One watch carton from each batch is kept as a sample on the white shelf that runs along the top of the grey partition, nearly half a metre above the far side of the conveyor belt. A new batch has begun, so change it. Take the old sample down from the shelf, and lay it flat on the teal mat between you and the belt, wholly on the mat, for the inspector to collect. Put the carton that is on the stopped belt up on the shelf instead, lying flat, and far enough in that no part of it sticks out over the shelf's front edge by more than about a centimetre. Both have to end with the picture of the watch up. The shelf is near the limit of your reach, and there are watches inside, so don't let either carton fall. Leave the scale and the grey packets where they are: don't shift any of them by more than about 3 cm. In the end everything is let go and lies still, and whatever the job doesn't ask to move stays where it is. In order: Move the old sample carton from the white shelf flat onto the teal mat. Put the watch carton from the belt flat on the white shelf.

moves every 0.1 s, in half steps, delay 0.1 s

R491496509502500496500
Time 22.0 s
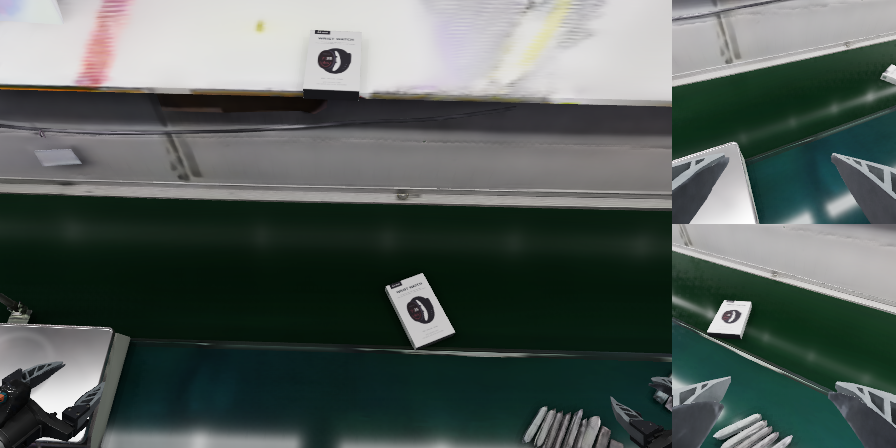C558 R623715301467558574591500541079e594696197 L393713310533558574591502458079e400709197

R485492517505498494500
R466482537511496487500
R453476550513496482500
R429466572517492475500
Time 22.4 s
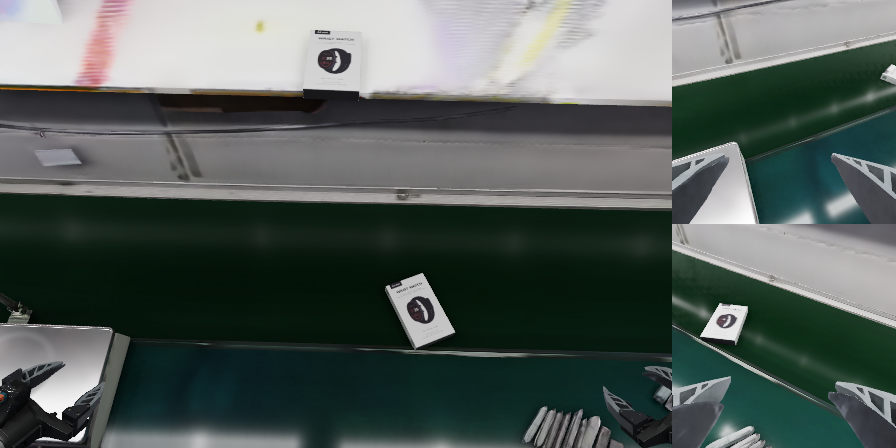C558 R618712308471556577590489542079e593698198 L393713310533558574591502458079e400709197

R418460585521490470500
R406454592525488468500
R404452595525488468500
R401452596523488467500
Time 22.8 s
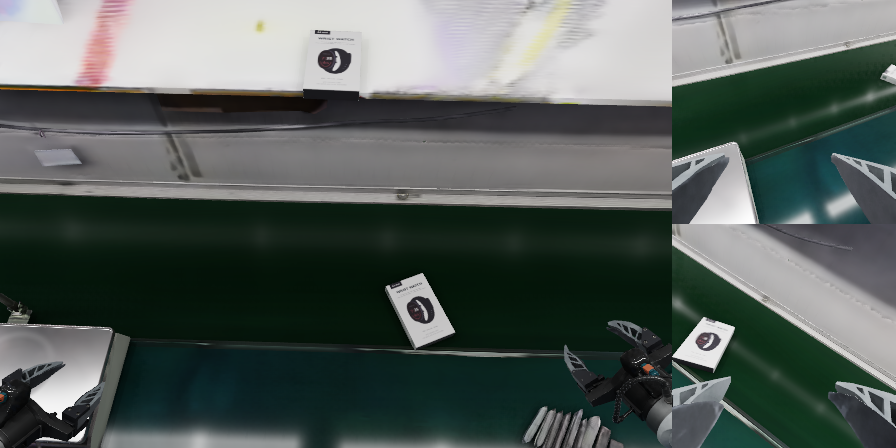C558 R602703326479549585582462542079e595701203 L393713310533558574591502458079e400709197

R401452596523488467500
R400452594523488467500e541486567
R400454594523488467500
R396450589525488468500
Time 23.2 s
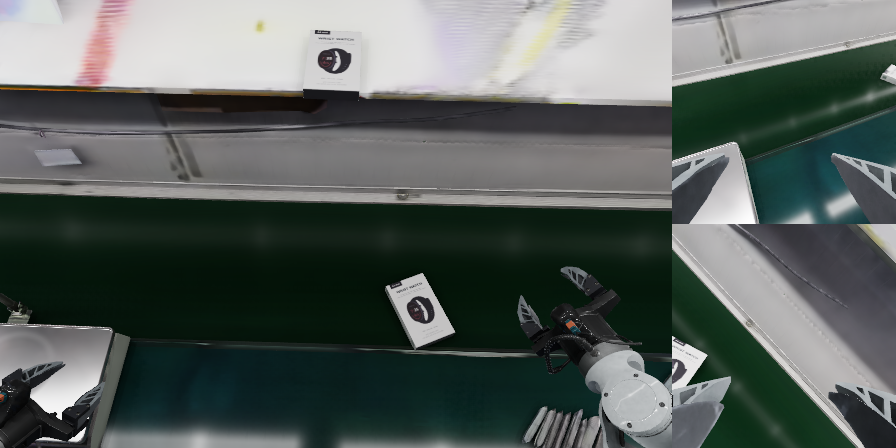C558 R586694344484540590570440539079e602698214 L393713310533558574591502458079e400709197

R392452583522488469500
R386454573519488469500
R382452567518490469500
R380452563518490469500
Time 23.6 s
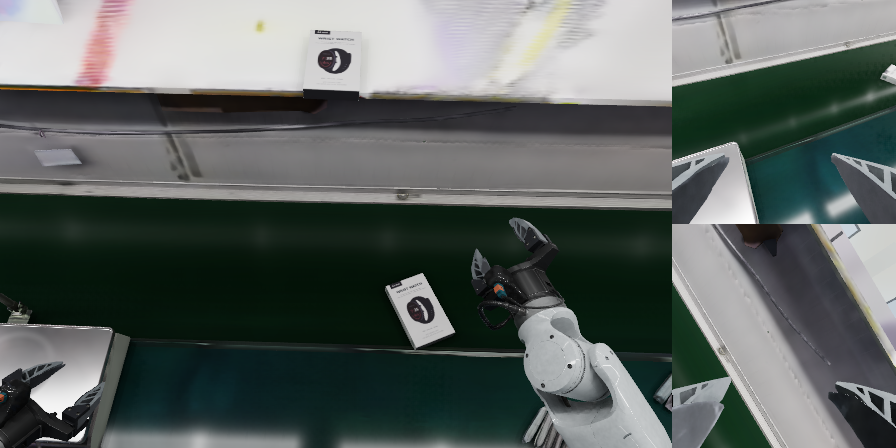C558 R563682362486526596551419529079e610678235 L393713310533558574591502458079e400709197

R381452560519490467500
R384456559519490467500
R380458559516490468500
R377458560518492469500
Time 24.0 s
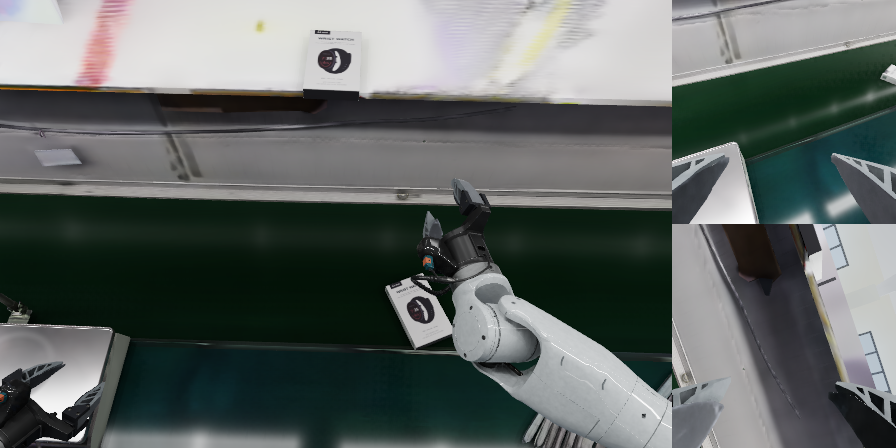C558 R543672373485516598534408520079e607649255 L393713310533558574591502458079e400709197

R377454560519492469500
R380458559516490472500
R386454560518492473500
R404460551516494477500
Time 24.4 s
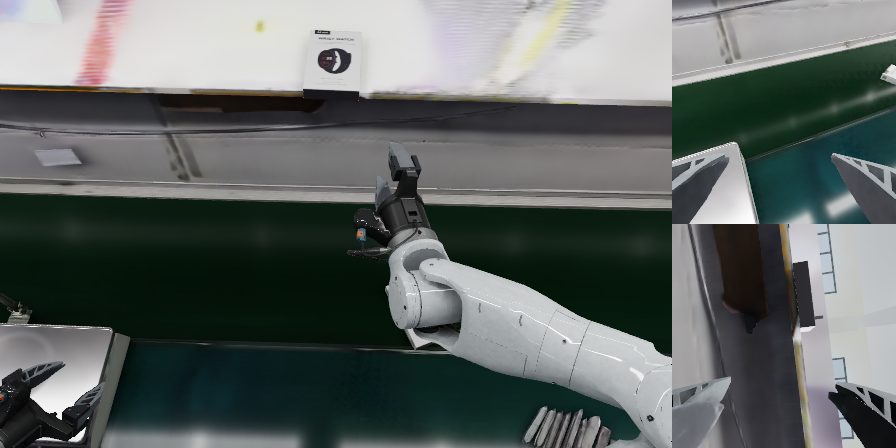C558 R516661387482505598510401507079e588633277 L393713310533558574591502458079e400709197

R418470540513494482500
R448480528508496488500
R467488517504498491500
R485492508
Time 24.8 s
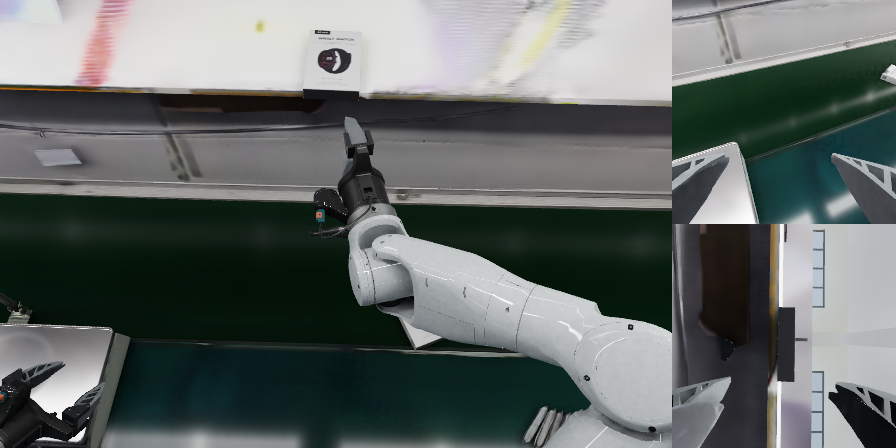C558 R505656393480501598501400501079e577629285 L393713310533558574591502458079e400709197

R492498503
hold
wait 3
R503500508
R503500517
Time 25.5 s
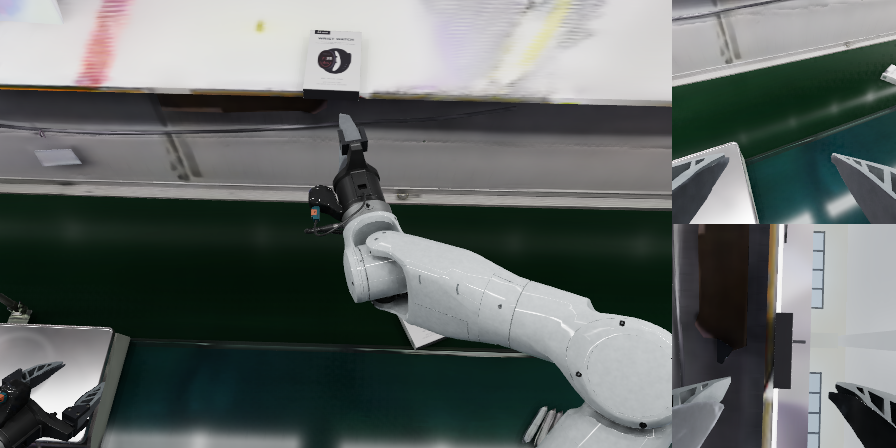C558 R504655394480500598500400500079e575629286 L393713310533558574591502458079e400709197

R507500537500500500488
R509502554500500500488
R511502559500502500484
R508504560500502500489
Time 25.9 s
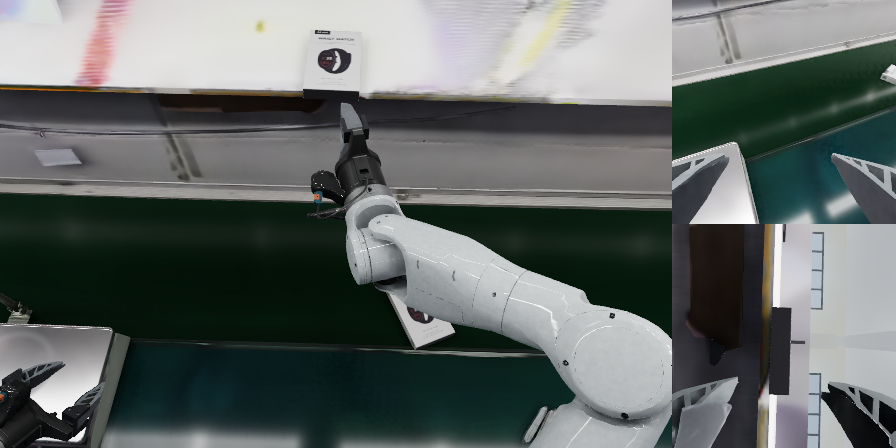C558 R505655403479500598500400500064e572630289 L393713310533558574591502458079e400709197

R502504555500500500485
R499504551500500500489
R495504542500500500488
R496504536500502500493
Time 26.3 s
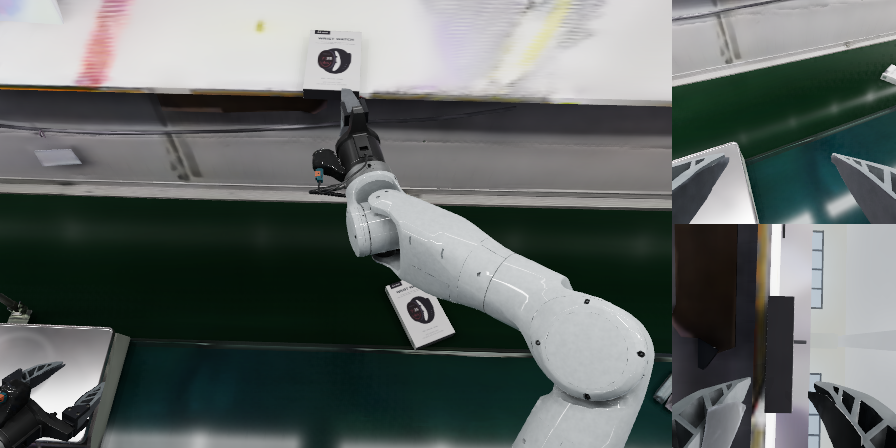C558 R505655413479500598500400500046e568632293 L393713310533558574591502458079e400709197

R496504527498500499495
R494502522
R497500514
R497502510
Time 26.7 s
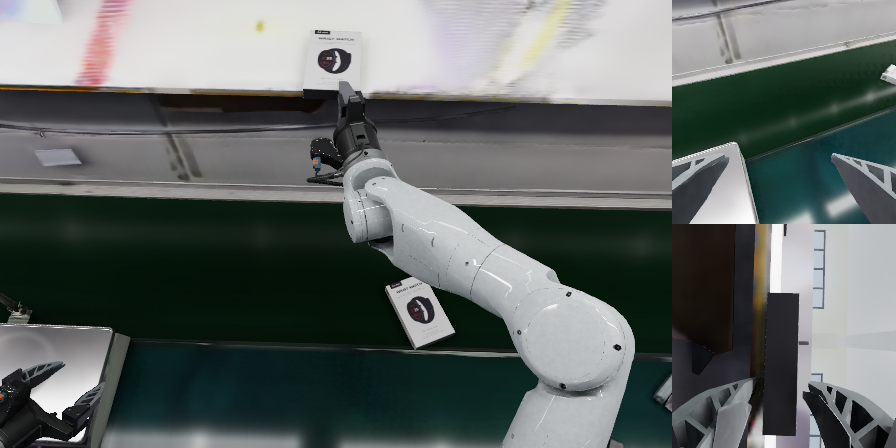C558 R504655417479500598500400500041e565633295 L393713310533558574591502458079e400709197

R499502506
hold
hold
hold
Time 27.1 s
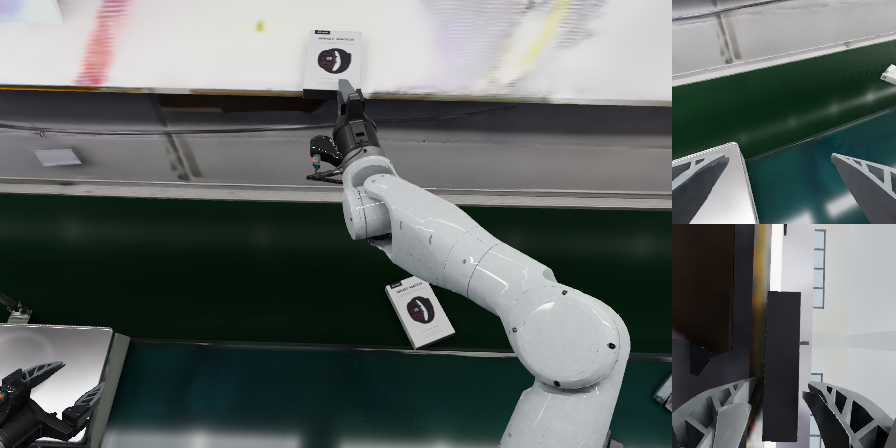C558 R504655418479500598500400500041e564634296 L393713310533558574591502458079e400709197

hold
R498500499500500500460
R500500500500500500460
R500500500500500500473
R500500500500500500479
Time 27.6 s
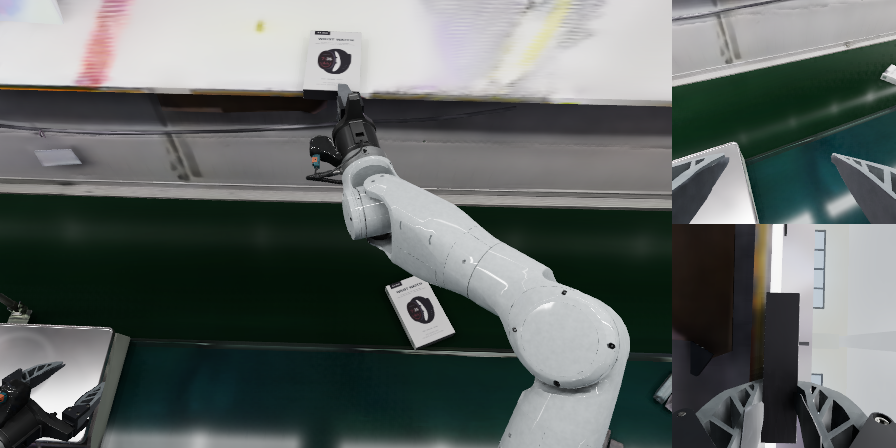C558 R503655418479500598500400500022e564634296 L393713310533558574591502458079e400709197

R500500500500500500479
R500500500500500500479
R502488492
R503478484
R505470480
R504464482
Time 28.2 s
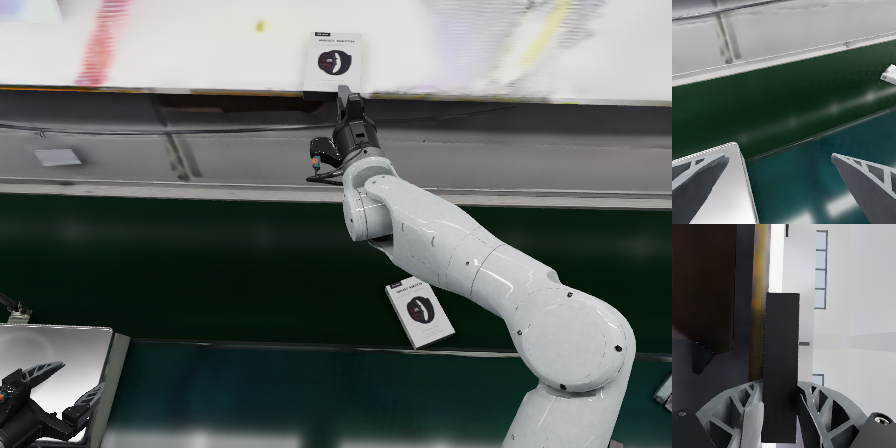C558 R504654416479502598499400501022e565632294 L393713310533558574591502458079e400709197

R503472488
R502484496
R503492499
R500494500
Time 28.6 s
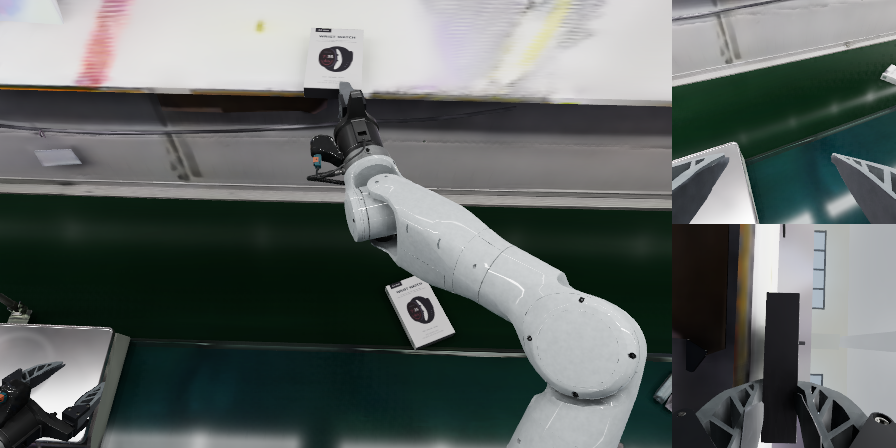C558 R504651415479501598500400501022e566631293 L393713310533558574591502458079e400709197

R502494501
R502492501
R502494501
R500494500
R500496500
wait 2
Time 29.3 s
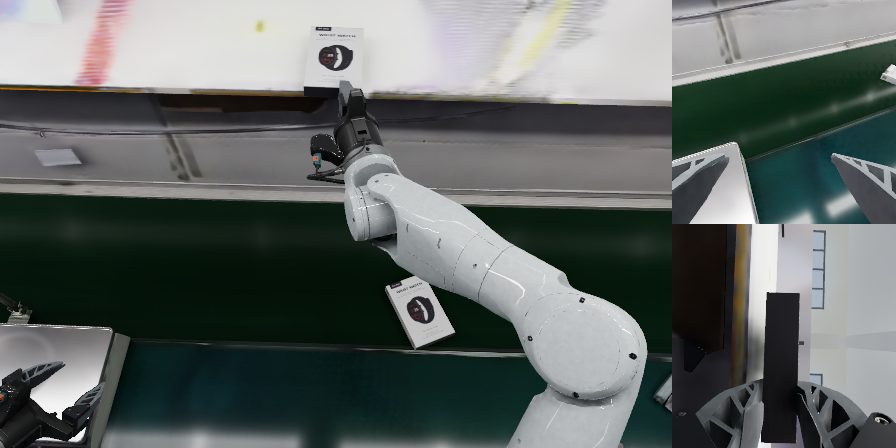C558 R504650415479501598500400501022e567631292 L393713310533558574591502458079e400709197

hold
R503500490
R503500479
R504500455498494499490
R504498437498490499490
R510496411496488498490
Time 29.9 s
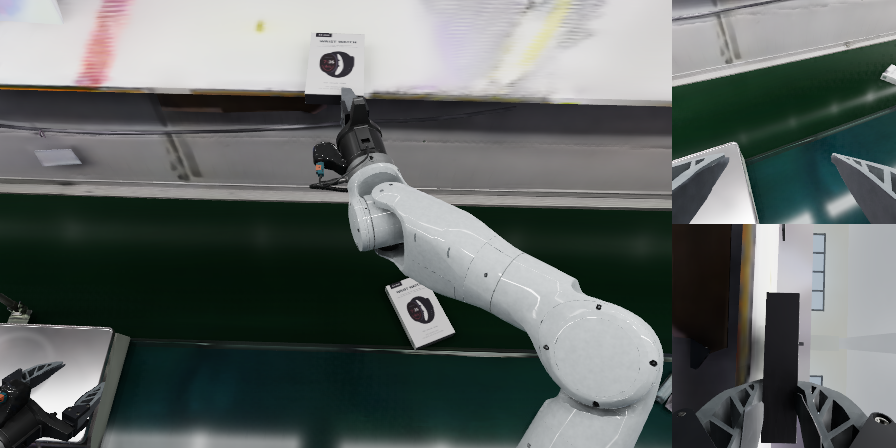C558 R505650407476501597499400501022e573629287 L393713310533558574591502458079e400709197

R513498393496486498490
R513500379496484498490
R515504374495484497490
R515522383492482498490
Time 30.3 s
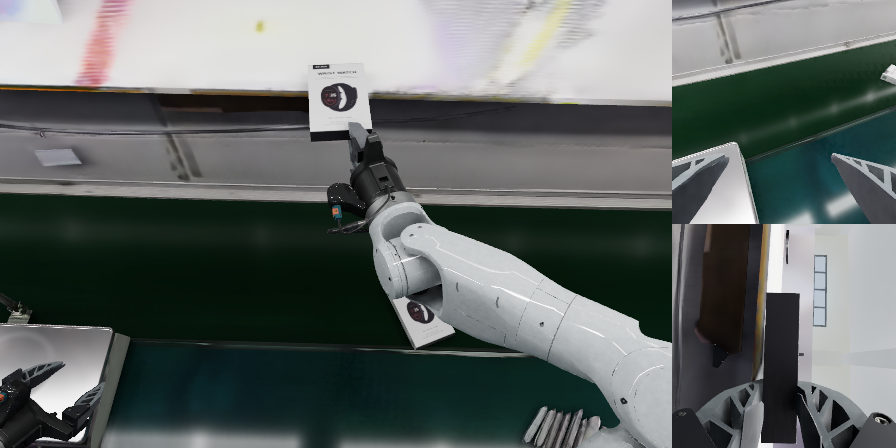C558 R508650384466505594497400504022e587629274 L393713310533558574591502458079e400709197

R514538393494480499490
R515568410492478498490
R513588419490474497490
R515612434488474497490
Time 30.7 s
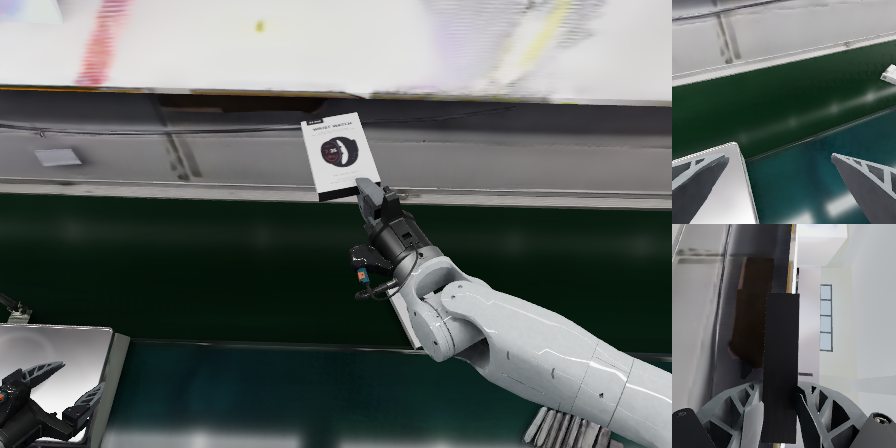C558 R510662364450510586494401508022e600637260 L393713310533558574591502458079e400709197

R517626444488472497490
R516638445486472497490e541584467
R517642448486474497490e533582469
R515640447485472499490
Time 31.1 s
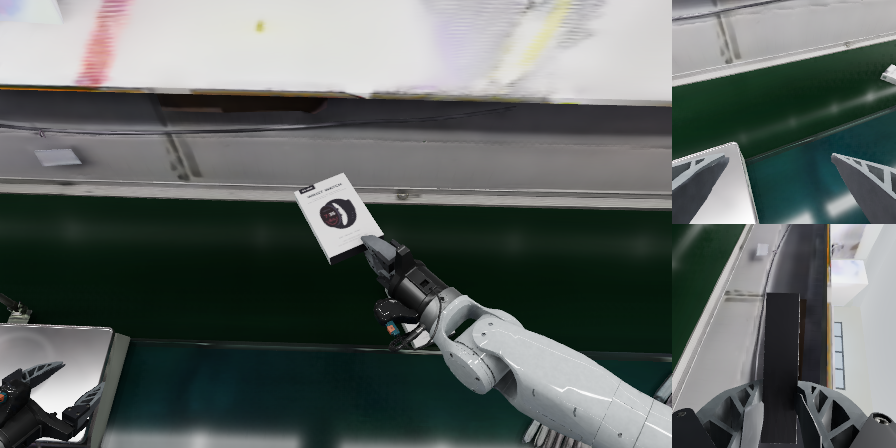C558 R512687353434517573487401511022e608651253 L393713310533558574591502458079e400709197

R517640448485474499490
R517634442486476497490
R514632431487476496490
R509622422488478497490
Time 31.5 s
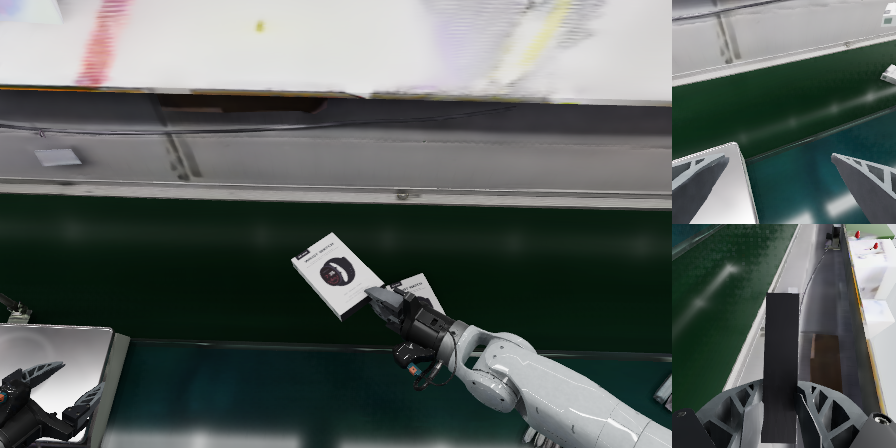C558 R514709343422523559483403515022e611660251 L393713310533558574591502458079e400709197

R506622416487480498490
R503614408487482498490e504532491
R503614399488484497490e504532493
R502604401489486499490
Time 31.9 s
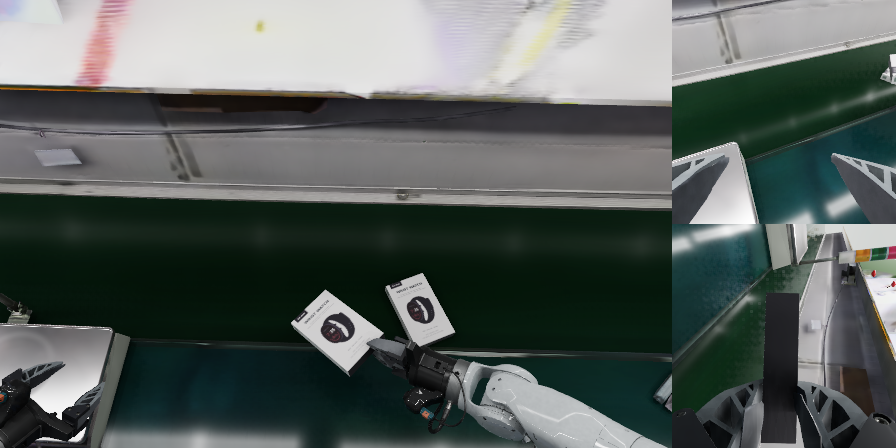C558 R515732326415527545478404516022e612664250 L393713310533558574591502458079e400709197

R501604402489484499490
R500596413490486497490
R501590420490488497490
R500572437492492498490
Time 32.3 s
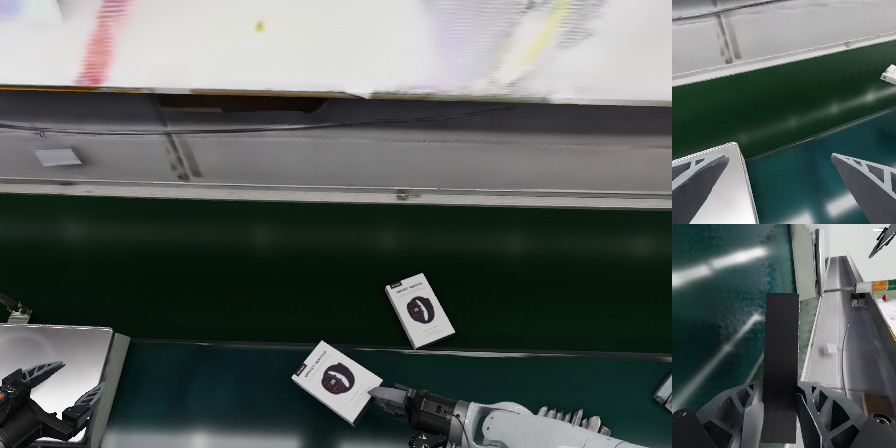C558 R516752307411530535475405518022e610668258 L393713310533558574591502458079e400709197

R500562451494494499490
R496542467e480510555
R498532477e479504552
R497520483
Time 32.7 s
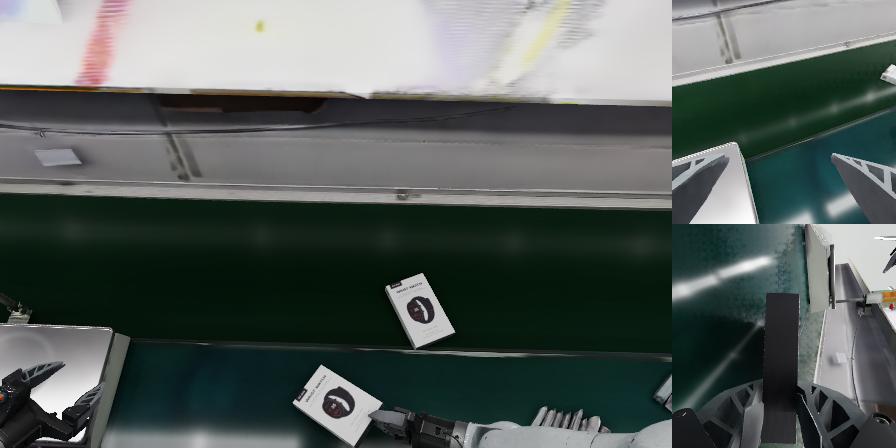C558 R516761302410530533474405518022e607670266 L393713310533558574591502458079e400709197

R500516487
R499508493
R498504495e492496516
R498502495e493496514
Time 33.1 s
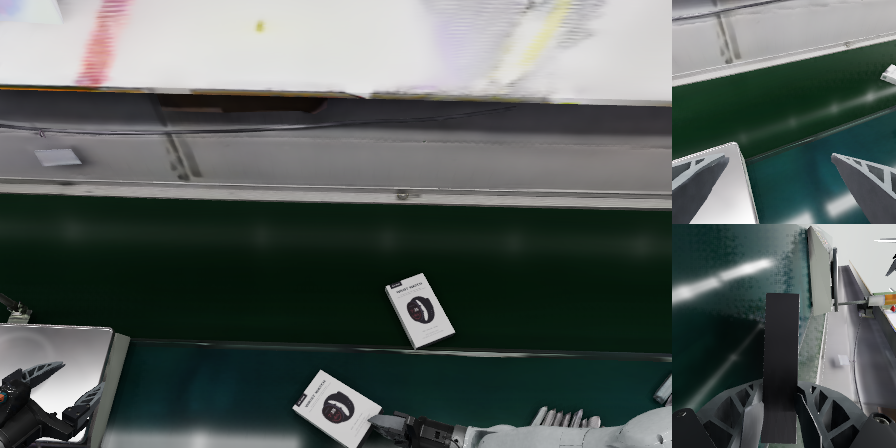C558 R516762301410530532475405519022e606671269 L393713310533558574591502458079e400709197

R498502495
R498504495
R498504495
R498502495
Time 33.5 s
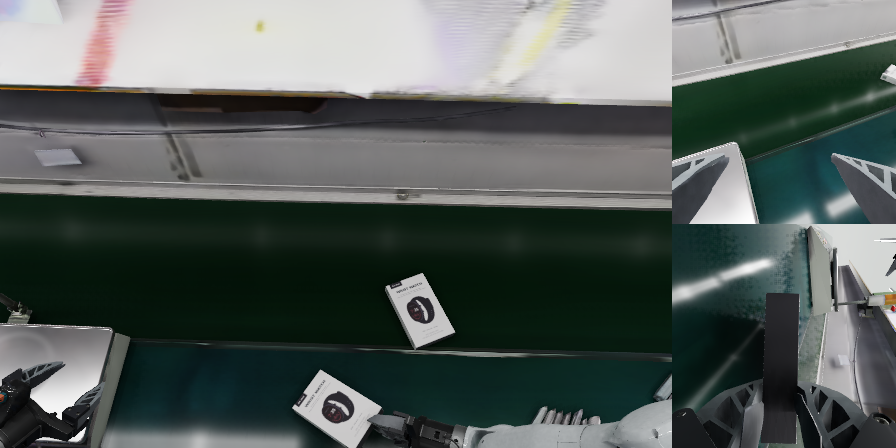C558 R516762301410531532474405519022e605670270 L393713310533558574591502458079e400709197

R500502496
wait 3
R501502498498500499540
R500502500498500499540
R499498502502500501540
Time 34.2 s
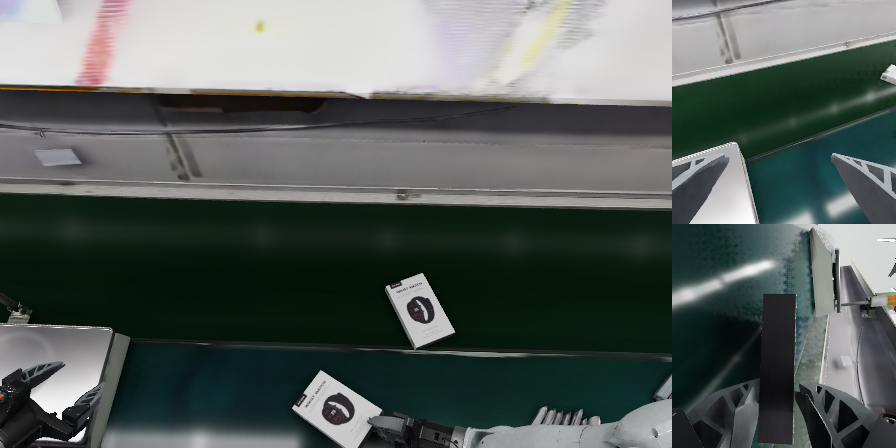C558 R516763300411532531473406520048e605670271 L393713310533558574591502458079e400709197

R498496504502500501529
R499498502500500500515
R499498502500500500506
hold
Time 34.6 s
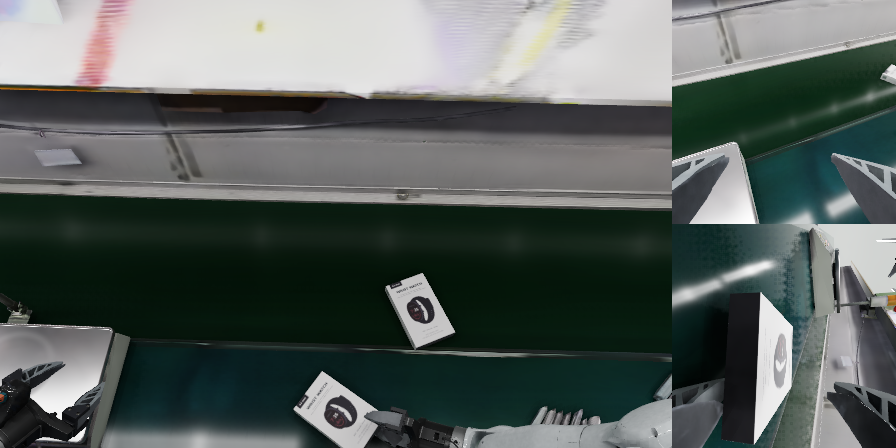C558 R516763300410532531474406520077e605670271 L393713310533558574591502458079e400709197

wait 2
R504506500498500495500
R510514498495500487500
R524516492495500482500
R535514488494500481500
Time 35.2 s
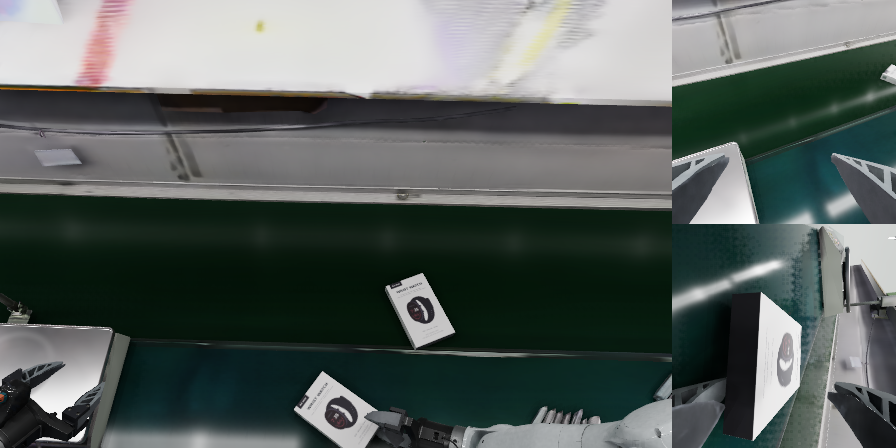C558 R518765299413539530466409522078e606667269 L393713310533558574591502458079e400709197

R547504485495502487500e508464479
R554494486497500492500e507462477
R546468487
R533440496502502501500
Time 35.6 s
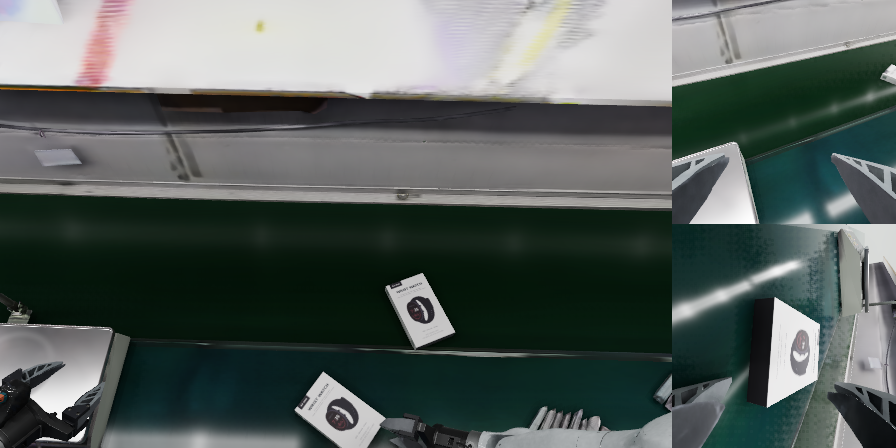C558 R527764295416547529460412526078e606659266 L393713310533558574591502458079e400709197

R518436500
R515450501504500502500
R509474500
R504494500
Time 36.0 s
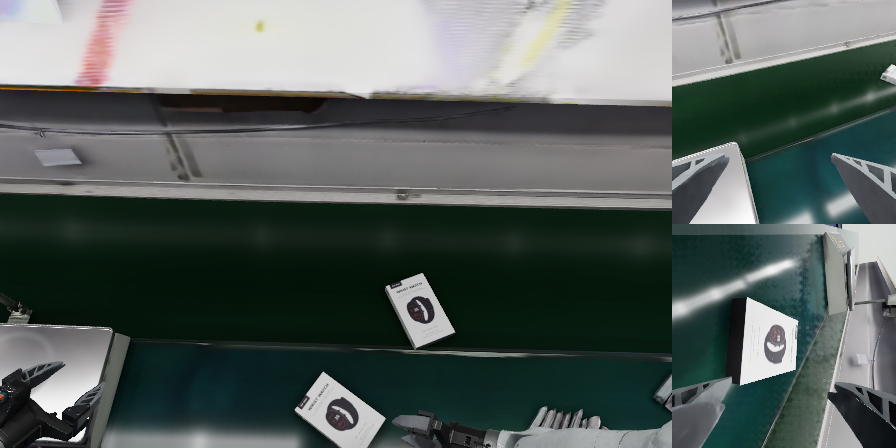C558 R530754295415544530462411524078e605650264 L393713310533558574591502458079e400709197

hold
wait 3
R505496507499506502500 L509504504
R508492515500512504500 L519506507500502500500
R515484537499522511500 L540512513501506498500
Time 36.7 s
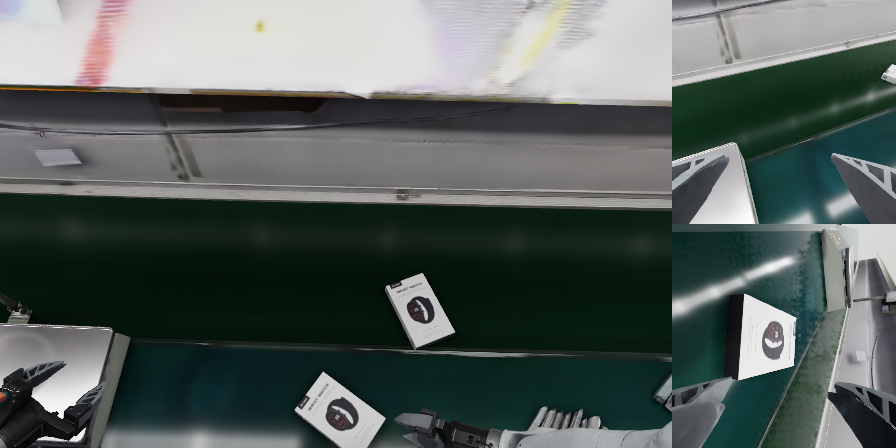C558 R531753296416543532463410525078e605649264 L394714311533558574591502458079e401710197

R521478553499534515500 L555518520502508496500
R531474564499542520500 L577526529504512497500
R535470569497548523500 L592532534504514497500e503510508
R542470568497548523500 L602532537504516495500e497508510
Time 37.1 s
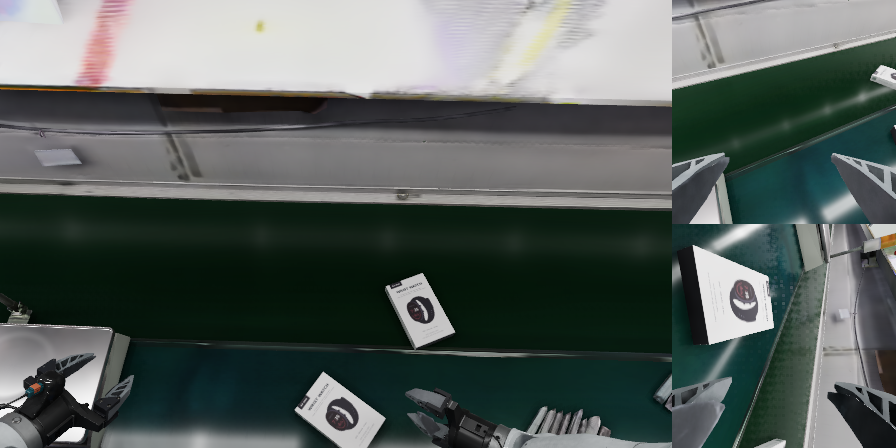C558 R537748310424533556486407535078e607652258 L408719317538556573588502452079e401713199

R542470563498548526500 L606536534503516495500
R545474558499548529500 L608534535503516495500
R546476552498546530500 L605532536503516495500
R548482548495546533500 L605532536504516495500
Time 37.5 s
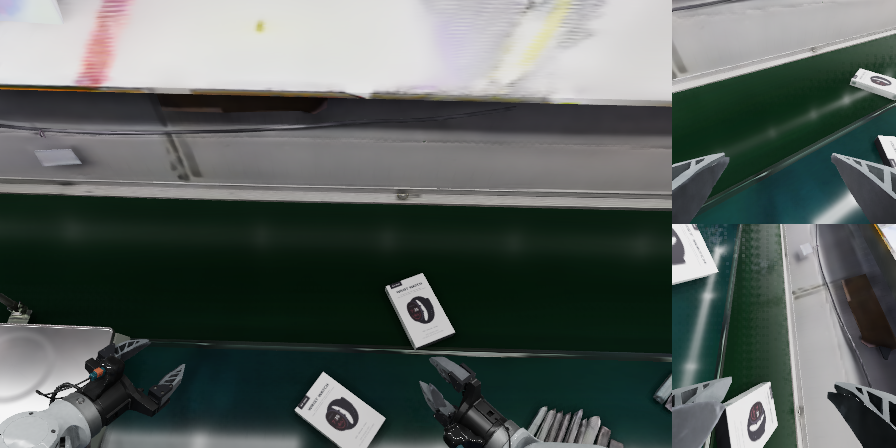C558 R547742322443520580517408536078e610657252 L428726324547554570583500444079e400716204

R548486544495546533500 L605532536504516495500e477512542
R546490538497544534500 L608530535503516495500e475512550
R545494535496542536500 L607534532503516495500
R540502531495542538500 L604534533503516495500
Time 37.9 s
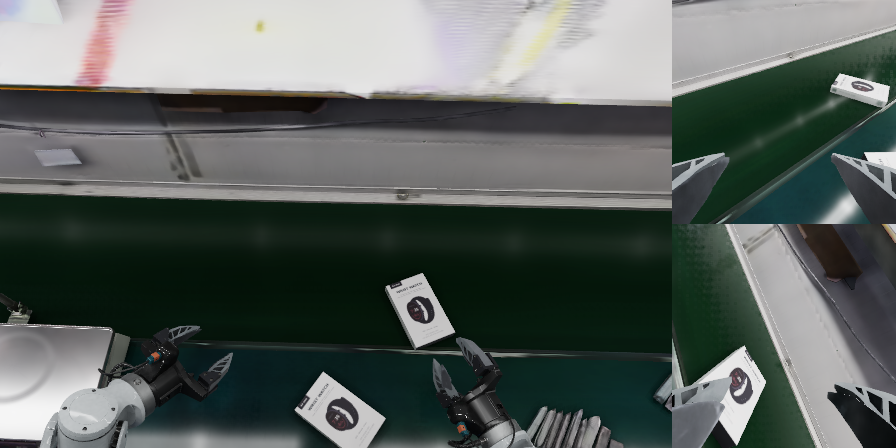C558 R556741329465514593546417530078e612664246 L446731331554550567578500437079e397719212

R536506527495540538500 L603534535503516495500
R530516521491540540500 L604532538504516497500
R524520519491538540500 L605532536504516497500
R511528514490536542500 L603532535503516495500
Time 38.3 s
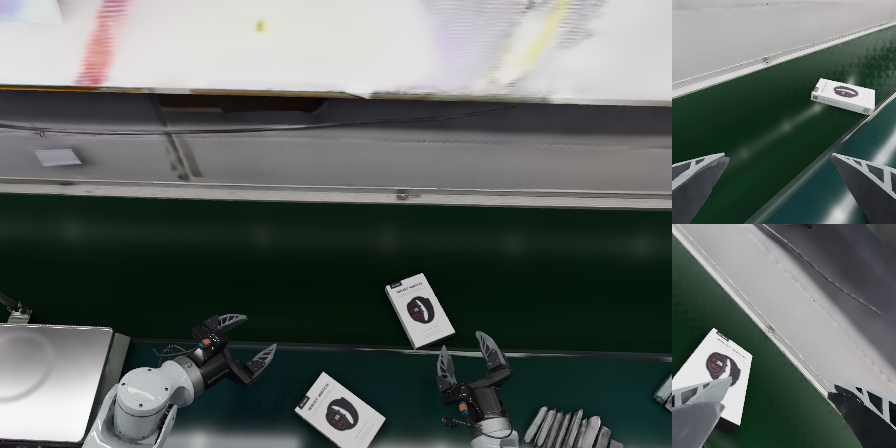C558 R564745334492515599577438515078e612679235 L468739339563547562570500429079e398726227

R505534513488536543500 L602534537503516495500
R491538509485534544500 L602532537504514495500
R479542507484530546500 L602532537504514495500
R458548504482528547500 L600532536502514496500
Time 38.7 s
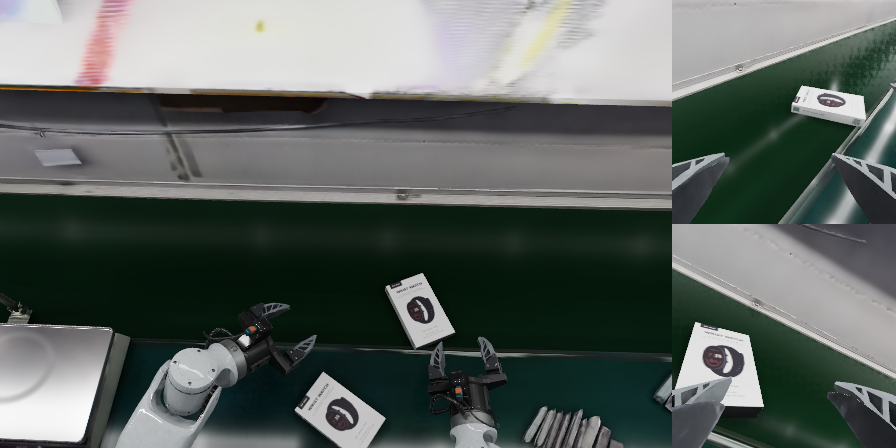C558 R564754336510527596594466500078e606697227 L488746347570543557563500422079e405732242

R445552499478526545500 L598532537502514496500
R436546498480520541500 L585526531504514497500
R436538498481516538500 L571524524504510497500
R453526497487510527500 L546516516501506498500
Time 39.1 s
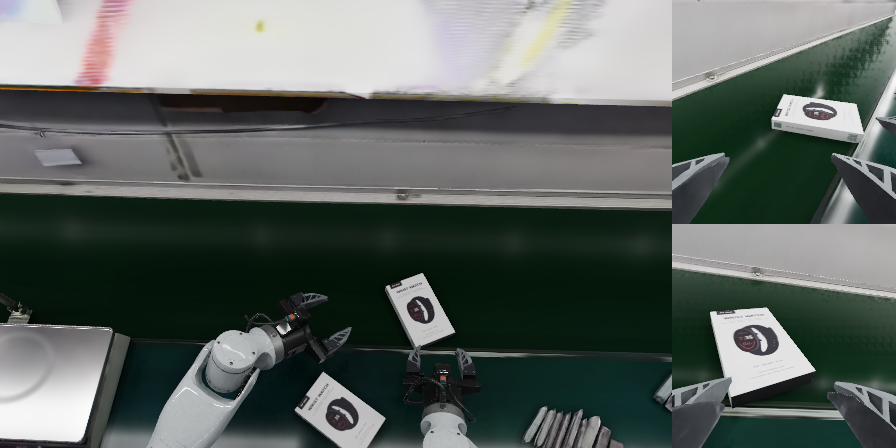C558 R552765335514546588599493488078e597713223 L505752353575541551556500417079e413736252

R467516499492506516500 L531512509
R487510500495502506500e479520492 L514504507
R496502500e488510492 L508500502
hold
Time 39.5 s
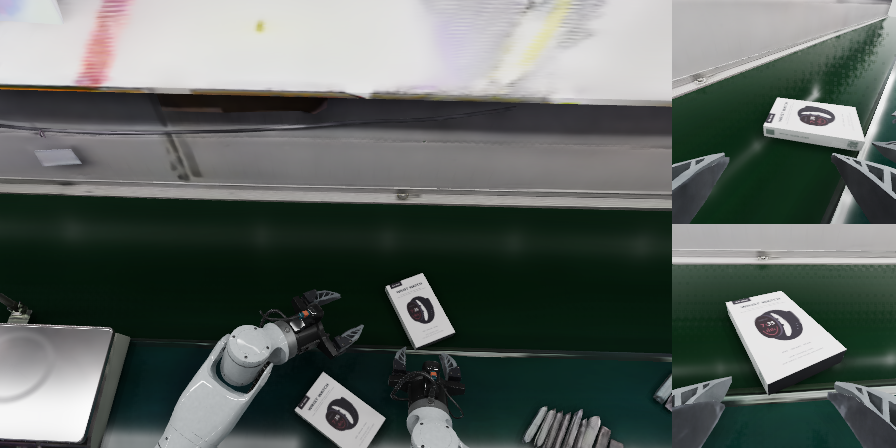C558 R548767335512550586599500486078e592718222 L509753354576541550555500416079e416737255

hold
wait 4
R502510510 L504502502
R506520521 L509502504500502500500
R508532533 L519504507
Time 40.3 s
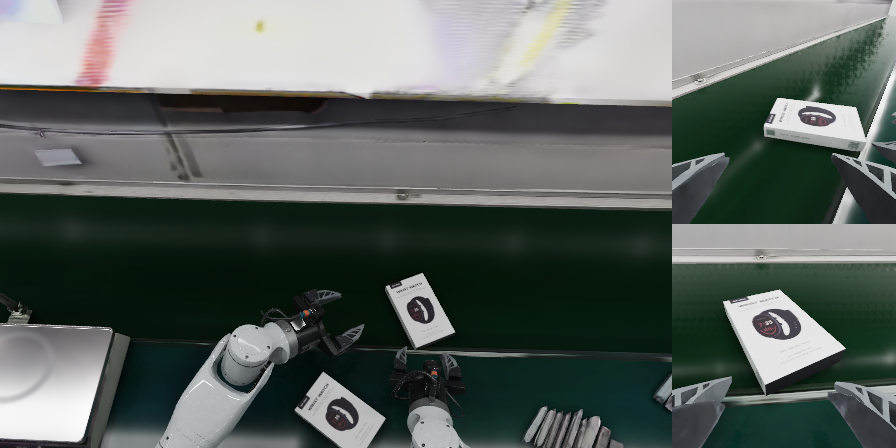C558 R549769336512551585599500486078e591719223 L510753355576541550555500416079e417737256

R510540543 L526506511
R519530538 L530508511
R528516529 L530510512
R540506522503492499500 L530510511500502500500
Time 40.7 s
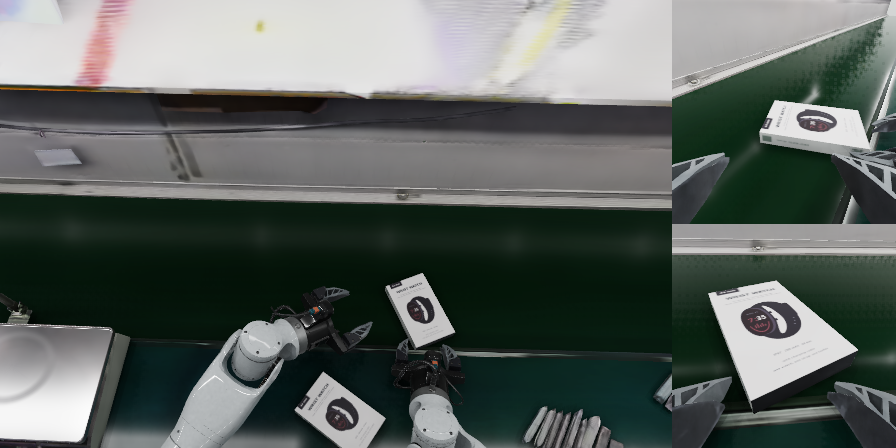C558 R551775343512551585599500486078e591720226 L515755357577541550554500416079e421737259

R552502517504484500500 L530508511
R563502513504482497500 L530508512
R564504514502480496500e538454496 L530508512
R565502518502480496500e529460501 L528510511500502500500
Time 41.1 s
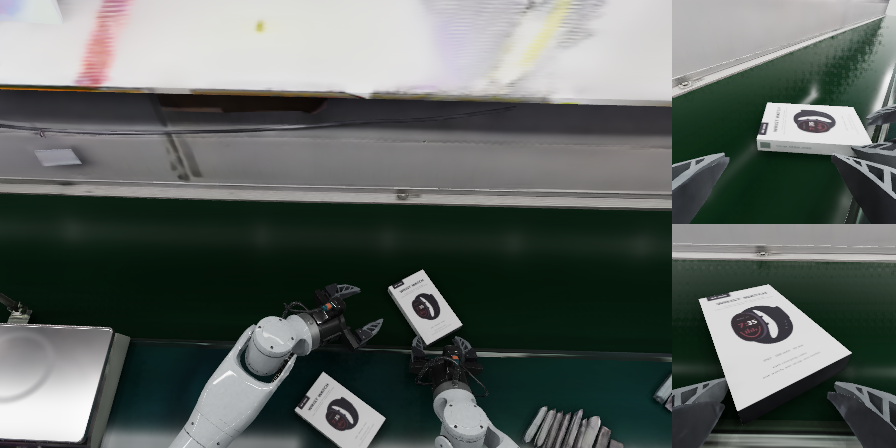C558 R560775347498548588600501501078e597713227 L521757359577541549554500416079e426738263

R565502521502482496500 L530508512
R562502524502482496500 L530508512
R561502530504482497500 L530508511
R560500536504482497500 L529510510
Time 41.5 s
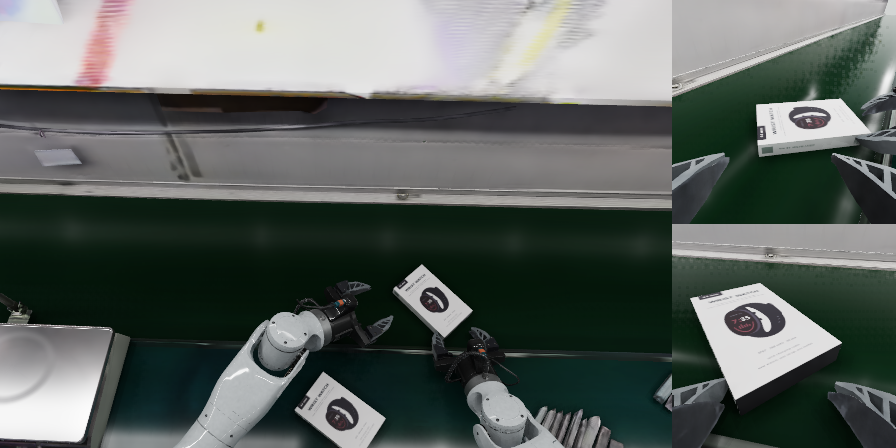C558 R570775351485546587599501516078e602707229 L527758362577541548553500415079e431738266

R559498538503482499500 L529512510
R555496543503482499500 L530512511
R553498546504484497500 L530512511
R537486529505488498500 L529512510
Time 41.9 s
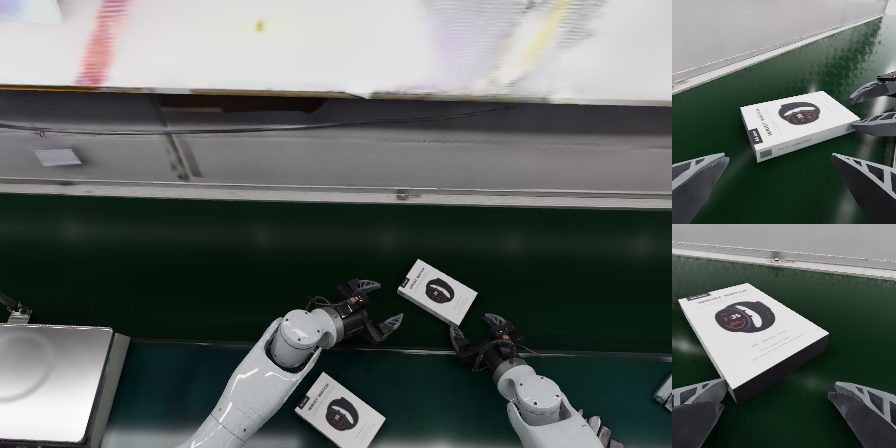C558 R580775358473545585595500530078e603705234 L533761364577541548553500415079e435737269

R519474512506490501500 L529512510
R498460486504492502500 L526512511
R490452471504496500500 L526510511
R483460467503494499500e516462472 L521508508
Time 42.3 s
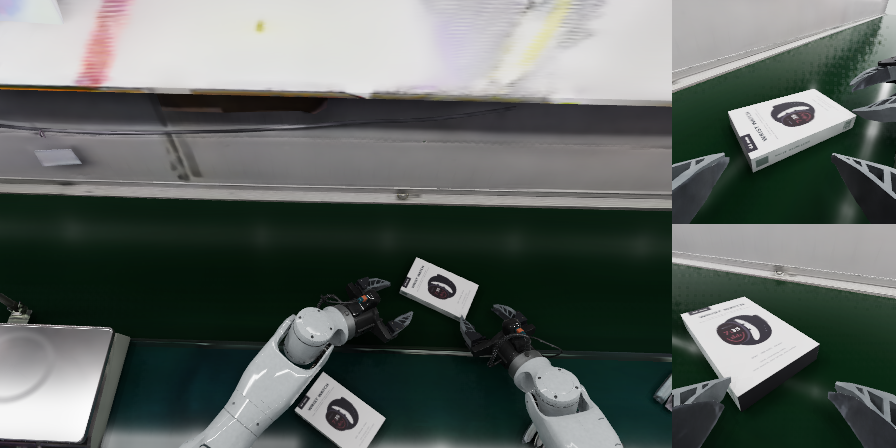C558 R581767358468541585594500535078e605702234 L539763366577541548553500415079e440736271

R485476471500496500500e511472478 L515506505
R495486484 L505504503
R496498494
hold
